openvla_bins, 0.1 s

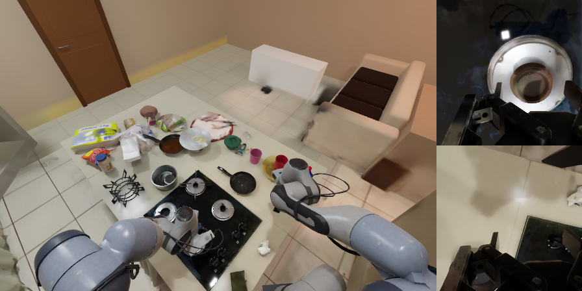R 309 302 992, 0 68 74, -45 66 -61, 88. L -134 509 1022, 1 68 73, -77 47 -43, 85. Camera 1139, 0 -68 -73

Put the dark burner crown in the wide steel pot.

128 128 128 128 128 128 254 128 129 130 128 128 128 246
